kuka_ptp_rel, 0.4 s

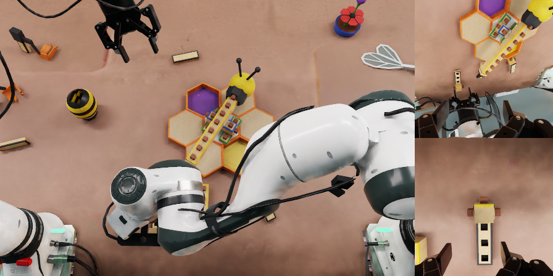R joints 66 42 24 -89 -20 128 -82, 41 174 86, -3 2 -100, 1 100 2, 70. L joints -14 8 -13 -99 -29 84 -25, 385 186 360, -56 -31 -77, 12 -95 30, 76. Camera -89 19 1042, 36 1 -93, 0 -100 -2

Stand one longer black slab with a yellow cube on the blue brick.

R: PTP_REL {A1 1.33, A2 1.26, A3 -0.38, A4 1.22, A5 -0.94, A6 0.12, A7 0.47}
R: GRIP(69.9)
L: GRIP(75.9)
